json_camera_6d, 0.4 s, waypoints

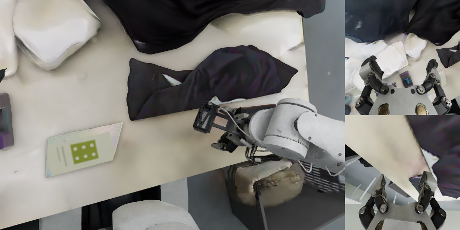R 129 40 731, -40 6 92, 37 -91 21, 92. L -295 -81 350, 3 -83 56, 90 27 35, 120. Camera 705, 35 7 -93
{"right": {"position": [0.129, 0.040, 0.731], "rotation": [-0.842, -0.421, -0.339, 0.366, -0.905, 0.215], "gripper": 0.092}, "left": {"position": [-0.295, -0.081, 0.350], "rotation": [0.444, -0.490, -0.750, 0.896, 0.272, 0.352], "gripper": 0.120}}

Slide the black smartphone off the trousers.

{"right": {"position": [0.250, 0.018, 0.785], "rotation": [-0.936, 0.032, -0.350, -0.013, -0.998, -0.058], "gripper": 0.092}, "left": {"position": [-0.295, -0.081, 0.350], "rotation": [0.444, -0.490, -0.750, 0.896, 0.272, 0.352], "gripper": 0.120}}
